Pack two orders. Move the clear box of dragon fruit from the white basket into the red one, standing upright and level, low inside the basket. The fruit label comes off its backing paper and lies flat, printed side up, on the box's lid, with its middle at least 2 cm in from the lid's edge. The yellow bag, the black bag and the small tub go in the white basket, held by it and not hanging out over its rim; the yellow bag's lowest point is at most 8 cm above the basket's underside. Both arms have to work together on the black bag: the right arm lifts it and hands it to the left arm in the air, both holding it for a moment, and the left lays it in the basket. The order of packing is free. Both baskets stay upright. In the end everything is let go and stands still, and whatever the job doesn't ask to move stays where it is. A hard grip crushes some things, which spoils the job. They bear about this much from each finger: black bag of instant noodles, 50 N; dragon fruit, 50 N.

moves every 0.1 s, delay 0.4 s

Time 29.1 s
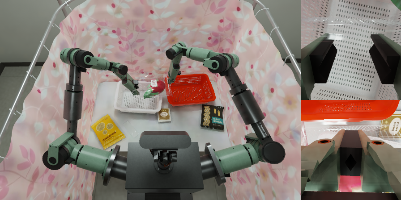C559 R527763445489599502506503400000e576645386 L471780439537593510512506401037e410640393

R531500506500501498500 L542502509501499495500
R531500506 L542502509501499496500
R531500506500501499500 L542502509501499496500
R533500506500501498500 L542501509501499496500
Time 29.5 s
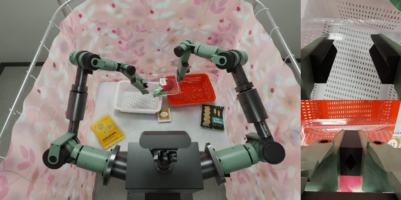C559 R542762448495600503506503400000e583643387 L487782442543590511513506401037e417646395

R532501505 L542500509500499496500
R532502506500501499500 L543501508500498496500
R532502506 L542502508500498497500
R532504506500500500500 L542503508
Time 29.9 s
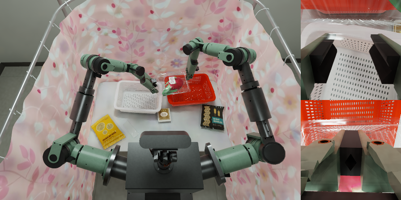C559 R559762451499600503506503400000e591641388 L504783445547587512513507401037e427654396

R533505506500500499500 L541504508501498497500
R532509505 L541506507501498497500
R531511506500501500500 L541509508
R526520505500501499500e506510506 L535518507
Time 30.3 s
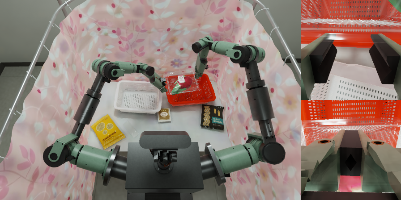C559 R573762454501600504507503400000e598640388 L519785447549586512514506401037e436661395

R520528503500501498500e500515508 L529526505
R509535500500501498500 L518533502e509546498
R501539499500500498500 L509537501500498500500e503544499
R497538498 L505534501
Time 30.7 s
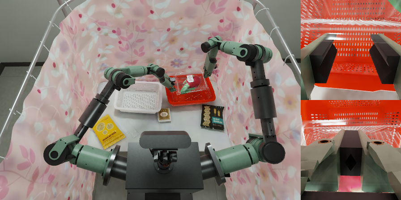C559 R589766457504600504508504400000e605642390 L536789450551585513514507401037e446674393

R497536497500501500500 L505530501
R496529498501501500500 L504524501501498500500
R495524498 L503521500
R495517498500500500500 L504512501
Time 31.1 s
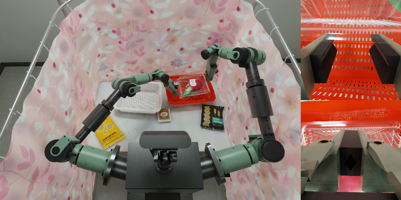C559 R595782457509599504509504400000e603650394 L542806450549586514515507401037e451694391

R495511498 L503507502
R495506498 L504502503
R495502499 L504498502
R495501499 L503497502e496500503
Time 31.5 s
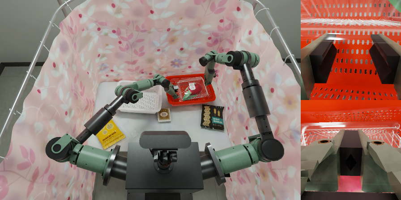C559 R595793457511599505509504400000e601656396 L542815450548586515515508402037e453705388

R494501499 L504497502
R494501499 L503496503
R495501499 L503497502
R495501499 L504497502
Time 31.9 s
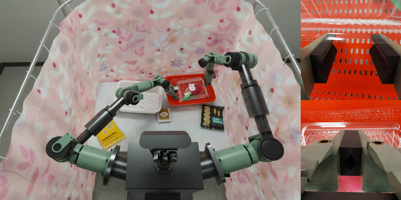C559 R595793457511599505509504401000e601658396 L542816450548586515515509402037e452708388

R494501499 L504497502
R494501499 L503497502
R495504499 L502497502
R495506499 L502497503
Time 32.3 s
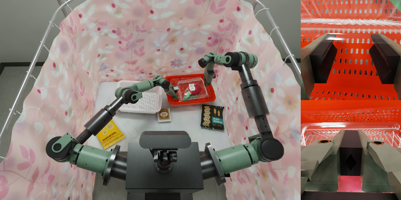C559 R595793457511599505509504401000e601658396 L542816450548586515516509402037e452708388

R495507498 L501497502500499500500
R496507499 L500497502
R497506499 L499497502500499500500
R497505499 L498497502500499501500
R502503500 L498497502
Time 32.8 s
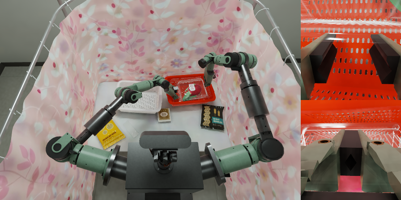C559 R595795457511599505509504401000e601659397 L541816450548586515515509402037e452707389

R506501500 L498497501e492497506
R509501499 L499497502500499500500e492500505
R512501499 L499498502
R507501500
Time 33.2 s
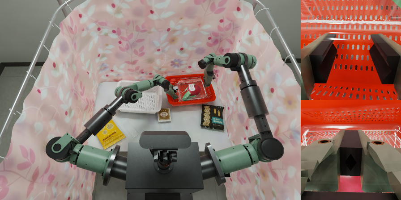C559 R595797458510599506509505401000e601660397 L540816450547587515516509402037e451706389

R502501500
hold
hold
hold
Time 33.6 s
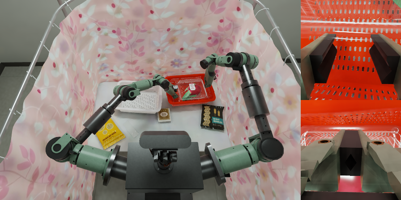C559 R597798457508600505508504400000e603660397 L541815450547587516517508402037e450705390

hold
R500493500 L497494500
R500485500 L494490498
R503476494499497495514 L491480498
R506471487497494490506 L489472498
R510476476494487482508 L492460500
R514482466491482475500 L496451501
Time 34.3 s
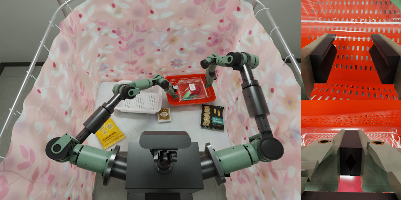C559 R597795457508600505508504400000e602658396 L540812450548587516517508402037e448699392

R514486464490480472508 L497455489495492496500
R514489465490480472508 L496462478489484491500e477454505
R513491465490480473512 L496475471485481487500e475465505
R513492464489480473508 L496486468484478485500
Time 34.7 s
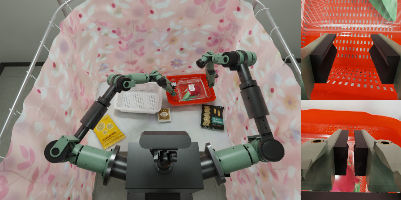C559 R602785446533594499525490404006e590653393 L536797449547587516517509402037e443682395

R511494464488479473513 L496493466483476485495
R511495464488478474510 L495496466483477485495
R509498463487478476516e470527489 L493498466483476486494
R507501462486477478511e484530497 L491501464483475486500
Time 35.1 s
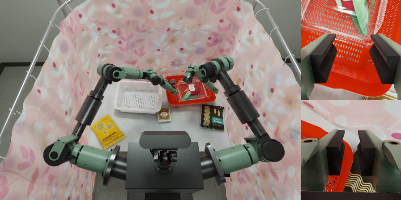C559 R608781430569573500542461418018e567657388 L534786437558580513545481413037e437665396

R503508463483476481518 L489504462484474487500
R499512464481475483513 L487506460484474488500
R494519465482473487515e508543510 L485509460486474489500
R491524465483471490509e511551510 L483513460487474491500
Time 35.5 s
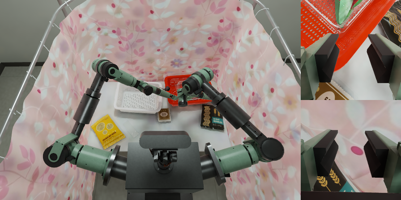C559 R612780414588544516545430444035e552669383 L532785421570570517565449444030e434660395

R488528467484469493508 L482515462488475492494
R487530468485468495500 L482516464489476492494e502547508
R485532469485468496500e519572498 L483519467491476492495e504558506
R484534469486468497500e523575494 L483522470492476492500
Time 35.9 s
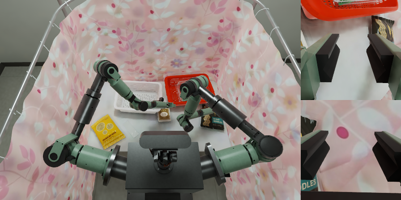C559 R609787398584533542542411485052e552688384 L525788405571563531569429486030e436666396

R486533470487470498500 L484526474494475492500
R486532470487471498500 L484529475495473492500
R487524477490477499500e519547486 L484535479497471492500
R492519482493484500500e517533490 L485540484499469492500
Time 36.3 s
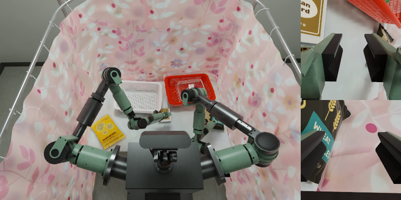C559 R603798387562539568536409519054e556711384 L518794393565560546560422517024e439685397

R496510491497492501500 L493534494499477495500
R500502497 L500525504499487497500
Re520508505 L503513511500494498500e494517495
Re527510507 L504506509e492508501
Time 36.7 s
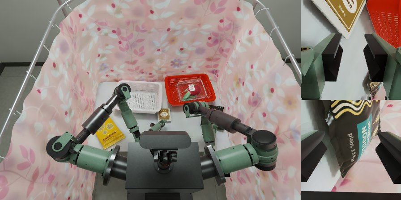C559 R597811376532550580520414546054e564735378 L511809385544555571531416545024e447718388

R502501500 L502503505
hold
hold
hold
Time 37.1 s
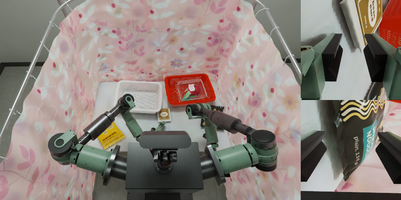C559 R597811376530551580519414548054e568739378 L512816388537554575523416549024e448731382

hold
hold
hold
hold
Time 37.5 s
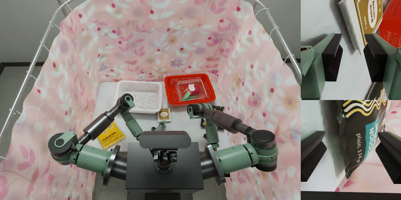C559 R597811375530551580519414548054e570740378 L512816388537554575523416549024e447731382

hold
hold
L501500502
L502501505
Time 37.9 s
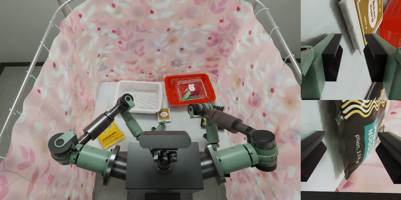C559 R597811375530551580519414548054e571740378 L512816388537554575523416549024e447731382

L503502510
L505502512
L504502513
L504502512
L503502509
L502501507
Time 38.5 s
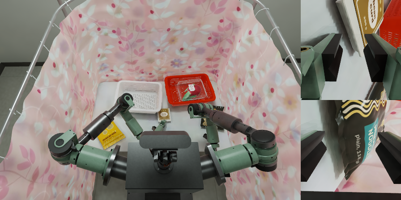C559 R597811375530551580519414548054e571740378 L513817391537555575523416549024e447730383

L501499503500500500476
L500497501500500500476
L500497500500500500488
L500497500500500500494
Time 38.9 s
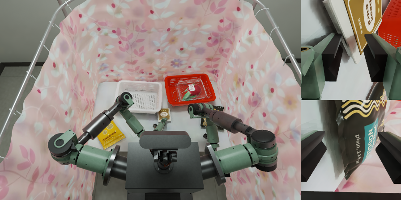C559 R597811375530551580519414548054e571740378 L515817395537554575523416549024e446729384

L500497500500500500495
L500497500500500500495
hold
hold
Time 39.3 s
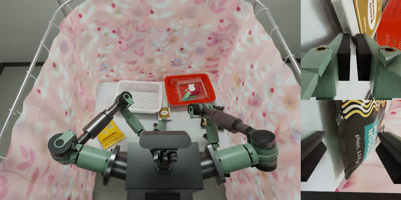C559 R597811375530551580519414548054e571740378 L515817396537554575523416549006e446728385

hold
hold
L500492499500500498496
L501485497499501496496
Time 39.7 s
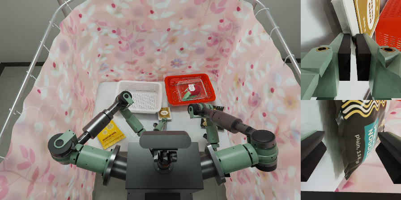C559 R597811375530551580519414548054e571740378 L515816396538554575523416549005e445727385

L506469490497503486496
L510455484496505475496
L510449481496506470496e480490514
L509446480496506468496e482493511
L496447495505506473497
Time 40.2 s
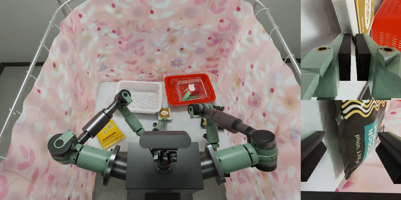C559 R597811375530551580519414548054e571740378 L516808393545552573515416551004e443726388

L481449511513503478497
L467466527519498490497
L459480539525494500497
L455492543523498507497
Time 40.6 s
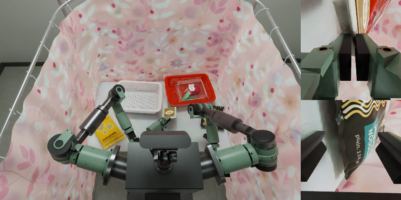C559 R597811375530551580519414548054e571740378 L519785387570527566481417553004e435723392

L454499542519502512497e460483516
L454507540512510517497e450458524
L454515535504518522497
L460516528499521524498
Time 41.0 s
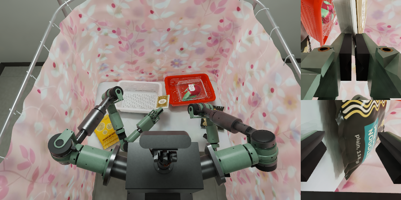C559 R597811375530551580519414548054e571740378 L505775400569502572474408528003e427722395

L468517521495522523498
L473519517493523523498
L473521516492523523498e494437495
L476522516494521521498e497458494
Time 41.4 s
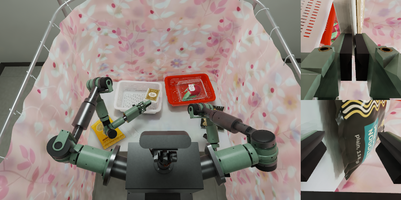C559 R597811375530551580519414548054e571740378 L483781417582518555510402517003e410699403

L479524516495519519498
L490528513497513513498
L500531511499508507498
L505526506498503504514
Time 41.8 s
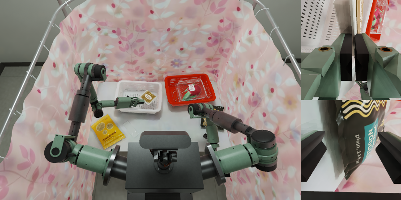C559 R597811375530551580519414548054e571740378 L472791424583551522547414519002e408674404

L506520503499501503508
L503516500499500506522
L501515497499500508516
L500513497499500507512
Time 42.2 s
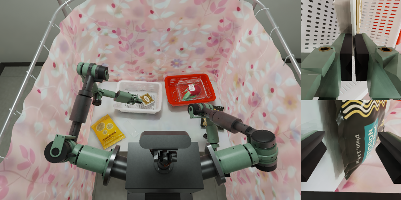C559 R597811375530551580519414548054e571740378 L470803428577563509561422515003e412674403

L499513497499500506500
L499507498
hold
hold
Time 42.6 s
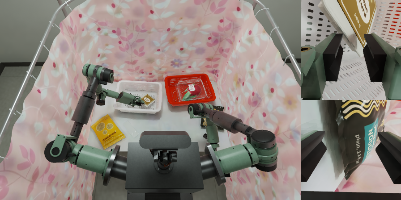C559 R597811375530551580519414548054e571740378 L472810428572570507568428515025e417676403

hold
L496493500
L492487499
L493468500
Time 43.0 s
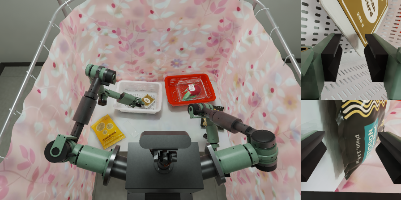C559 R597811375530551580519414548054e571740378 L471812427569572507570431515025e420675402

L496452501501499500500
L497460511505490499500
L495474520507482499500e502474492
L494485521507479499505e512487494
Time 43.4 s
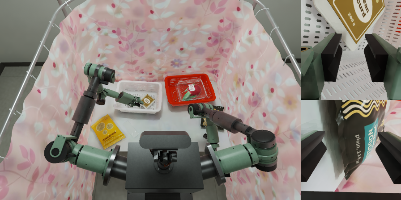C559 R597811375530551580519414548054e571740378 L469807427569572507570431516025e419671402

L494492520507479499505
L494498519506479499505
L495499520507479499500
L493499517508478500505
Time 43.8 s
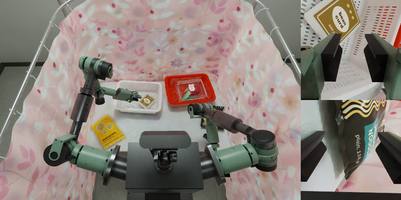C559 R597811375530551580519414548054e571740378 L467792434566569529565428524025e422658398

L490500514507478501500e523509494
L487499509506478503505e516504495
L483497505505476503500
L481496496503478505505
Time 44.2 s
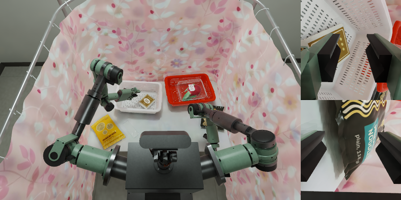C559 R597811375530551580519414548054e571740378 L464791443553563556554424536030e436660394

L478495490502478507500e522493486
L474492483500478508506e513487488
L469492476498477508500
L466490468496479511505
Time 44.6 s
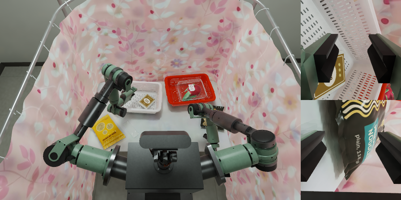C559 R597811375530551580519414548054e571740378 L456790444526561575545424547033e448662388

L465490462494480512500e505480488
L463493458492478512505e491483500
L460497452489475512500
L461504450486475512505
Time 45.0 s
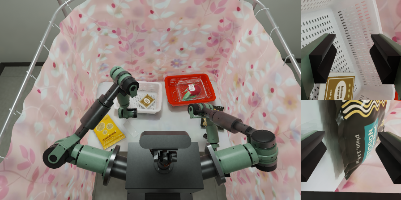C559 R597811375530551580519414548054e571740378 L444787436495563577538430560038e456658382

L464511448485475511500e471513527
L467521446482475509500e457529541
L469529446478475508500
L474531451479478506500
